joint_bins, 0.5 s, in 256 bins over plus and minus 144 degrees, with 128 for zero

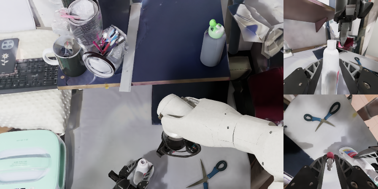R joints 25 -73 -40 -89 -47 -59 12, 421 -38 150, -1 1 -100, -74 67 2, 23. L joints 124 -86 -86 -121 4 3 -29, 367 51 119, 81 -57 -14, -57 -82 0, 39. Camera -1 4 1276, 48 5 -88, 3 -100 -4

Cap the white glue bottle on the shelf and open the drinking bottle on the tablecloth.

139 118 128 125 108 130 101 0 128 127 129 130 129 126 129 0
